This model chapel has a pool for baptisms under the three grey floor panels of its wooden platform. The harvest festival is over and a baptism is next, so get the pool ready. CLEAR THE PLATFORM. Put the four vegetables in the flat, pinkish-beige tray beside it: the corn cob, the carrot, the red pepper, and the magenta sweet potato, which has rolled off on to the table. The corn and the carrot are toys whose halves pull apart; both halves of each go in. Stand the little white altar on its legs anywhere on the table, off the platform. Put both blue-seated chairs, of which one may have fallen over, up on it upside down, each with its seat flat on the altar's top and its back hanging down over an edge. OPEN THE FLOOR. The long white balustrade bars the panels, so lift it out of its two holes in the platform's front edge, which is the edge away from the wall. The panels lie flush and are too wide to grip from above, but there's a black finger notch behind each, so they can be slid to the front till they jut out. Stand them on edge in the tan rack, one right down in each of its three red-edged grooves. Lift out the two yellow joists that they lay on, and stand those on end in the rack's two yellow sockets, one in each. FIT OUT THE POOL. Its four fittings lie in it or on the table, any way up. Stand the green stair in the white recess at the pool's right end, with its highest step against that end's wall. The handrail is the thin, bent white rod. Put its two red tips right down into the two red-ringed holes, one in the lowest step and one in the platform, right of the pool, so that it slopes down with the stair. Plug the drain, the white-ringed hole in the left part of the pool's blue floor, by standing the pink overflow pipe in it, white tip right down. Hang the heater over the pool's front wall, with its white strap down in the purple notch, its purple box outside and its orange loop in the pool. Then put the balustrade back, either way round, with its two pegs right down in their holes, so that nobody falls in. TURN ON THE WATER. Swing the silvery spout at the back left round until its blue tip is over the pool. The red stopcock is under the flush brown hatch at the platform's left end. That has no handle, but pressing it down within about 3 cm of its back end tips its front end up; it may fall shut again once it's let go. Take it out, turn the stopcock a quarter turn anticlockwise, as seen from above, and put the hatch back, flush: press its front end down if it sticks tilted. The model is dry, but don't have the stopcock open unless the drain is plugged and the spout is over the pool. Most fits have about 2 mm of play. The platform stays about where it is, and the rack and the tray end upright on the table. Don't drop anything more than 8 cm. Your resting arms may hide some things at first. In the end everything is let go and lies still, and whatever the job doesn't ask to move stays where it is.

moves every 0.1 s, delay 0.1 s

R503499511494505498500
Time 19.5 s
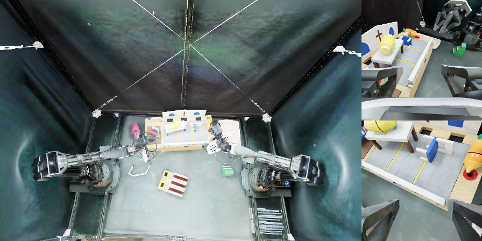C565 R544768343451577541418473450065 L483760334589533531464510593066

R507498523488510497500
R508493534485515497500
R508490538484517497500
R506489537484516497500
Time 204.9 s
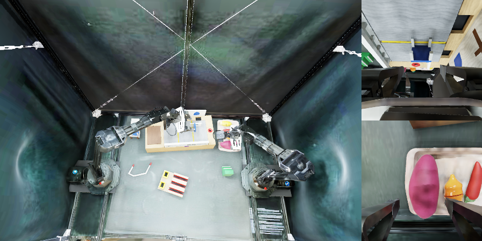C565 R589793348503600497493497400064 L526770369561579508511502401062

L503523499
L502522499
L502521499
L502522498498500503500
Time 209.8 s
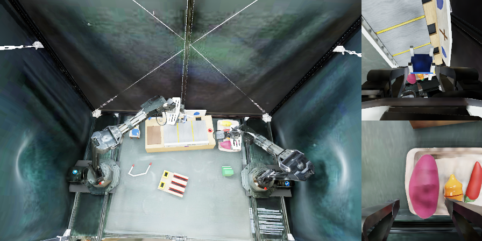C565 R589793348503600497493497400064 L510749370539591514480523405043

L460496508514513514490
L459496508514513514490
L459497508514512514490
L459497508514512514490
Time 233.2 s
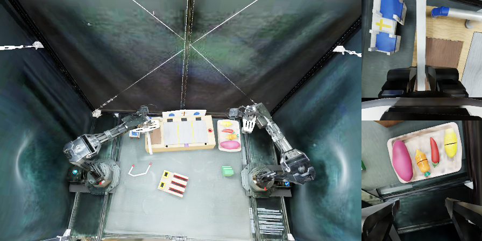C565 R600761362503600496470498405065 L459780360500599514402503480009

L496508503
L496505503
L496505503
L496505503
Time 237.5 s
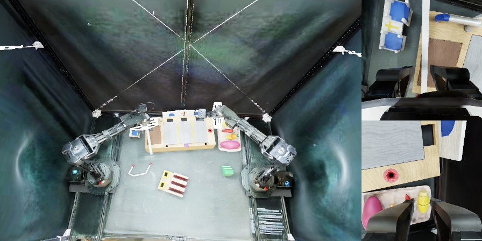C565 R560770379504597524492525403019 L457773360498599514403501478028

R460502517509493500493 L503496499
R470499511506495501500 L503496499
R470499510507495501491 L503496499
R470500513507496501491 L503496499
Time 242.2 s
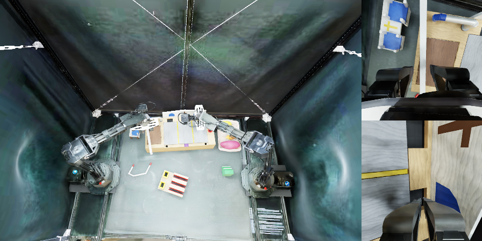C565 R537787389500591541503541409000 L458772360499599514402502479028

R500503499
R500503499
R500502500
R499502500
R500502499
R500502500
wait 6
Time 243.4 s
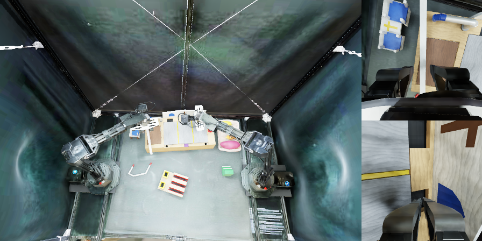C565 R537788389500592540504540409000 L458772360499599514402502479028

hold
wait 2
R501500487495500499500
R502500475491500499500
R502500466488500499500
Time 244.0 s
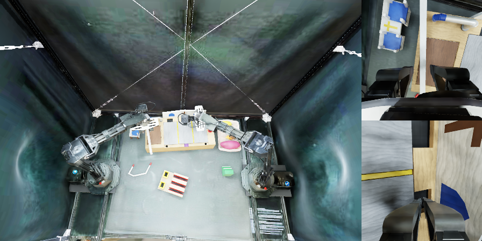C565 R537789388501593538504538407000 L458772360499599514402502479028

R502498461486499500500
R501498460486499500500
R501497462487499500500
R502496468489500500500
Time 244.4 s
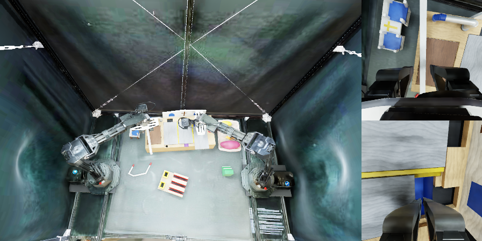C565 R538790376503597523504523403000 L458772360499599514402502479028

R501495473491500500500
R501494483495499501500
R500494491
R498480500 L485500500500496500500
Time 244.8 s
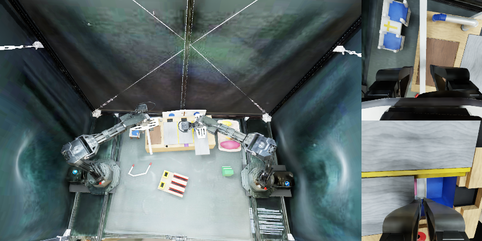C565 R539790369504599514504514401000 L458772360499599514402502479028

R496466506501500501500 L470500500500492500500
R495463508 L468502500500491501500
R483472516506500503500 L466503501500490501500
R473481522510499503500 L465504499499491501500
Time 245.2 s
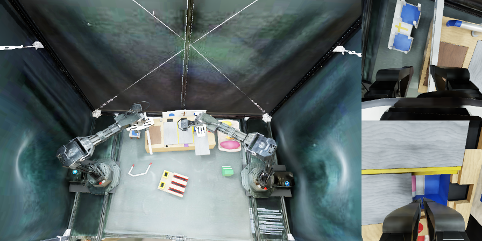C565 R537784370504599514504514401000 L451771360498599515404503472028

R468489525511500502500 L464504499499490501500
R465494524511500502500 L462505500499490501500
R464495525511500502500 L463505499499490501500
R465496526511500502500 L463504499499490501500
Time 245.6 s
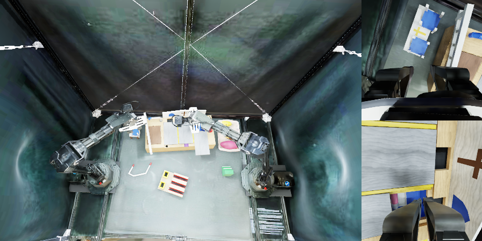C565 R527781378503597526504526403000 L440771360497599515407503462028

R469500523510500502500 L475505499499493501500
R474503518509500502500 L487505499499496501500
R479504516508500502500 L495506498
R483502513506500502500 L496505498
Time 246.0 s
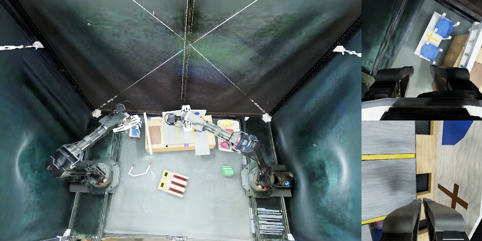C565 R517783385502593536504536407000 L433771360496599515410503456028

R489502508504500502500 L497505499
R494503505 L497505499
R496503504 L497505499
R498504502 L497505499
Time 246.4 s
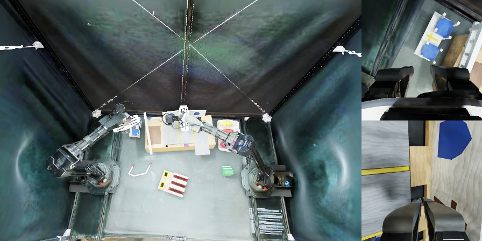C565 R514786387501592540504540408000 L433771360496599515410503456028

R499505501 L497505499
R501508501 L497505499
R501508500 L497505499
R501505500 L497505499
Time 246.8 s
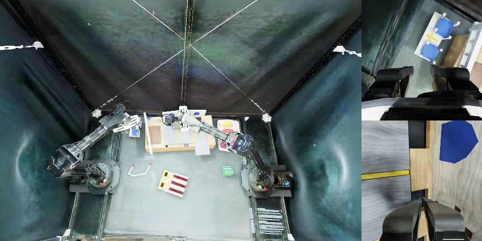C565 R514788387501591540504540409000 L433771360496599515410503456028

L497505499
L497505499
L498504499
L498503500
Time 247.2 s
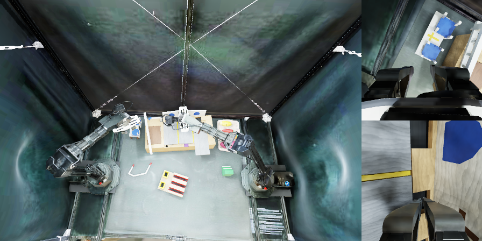C565 R514789387501591540504540409000 L432771359496599514410503456028

R500498501
R500498501 L499502500
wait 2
R500498501
R500498501
R500498501
R500498500
R501498488495500500500
R502498475491500499500
R502497466488500499500
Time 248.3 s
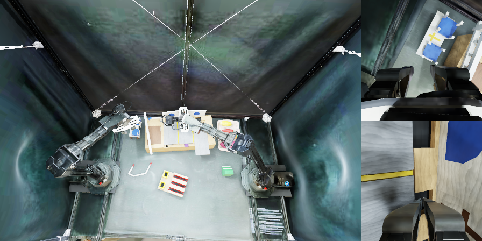C565 R514790386501593538503538407000 L432772359495599514410502456028

R501495460486499500500
R500494460487498500500
R500493462487498500500
R501493468489498500500
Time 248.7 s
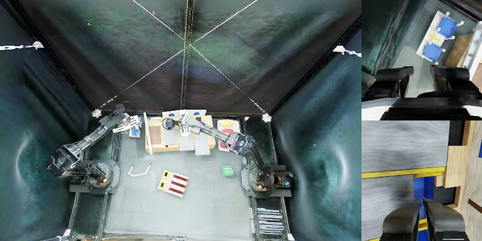C565 R515790374503597523503523403000 L432772359495599514410502455028

R501493473491498500500
R500493482495498501500
R500494490
R498475499500497501500
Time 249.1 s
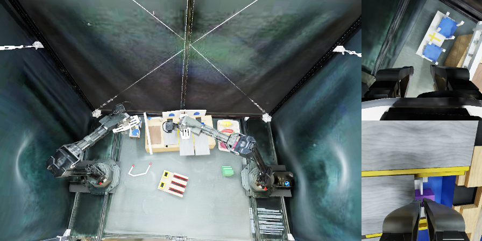C565 R516790367504599514503514401000 L432772359495599514410502455028

R496458506501495501500
R491462508503488501500
R488477509504482502500
R487490510505479502500
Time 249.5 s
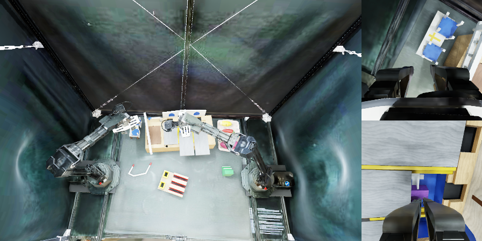C565 R514781368503599515513515402000 L432772359495599514410502455028

R486496510505478501500
R485498510506478501500
R484499510506478501500
R484499511505478501500
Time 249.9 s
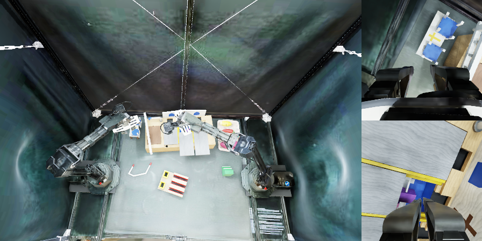C565 R510780371497598521538521410000 L432772359495599514410502455028

R484500510505478501500
R485500509505478501500
R485500510505478501500
R485500511505478501500
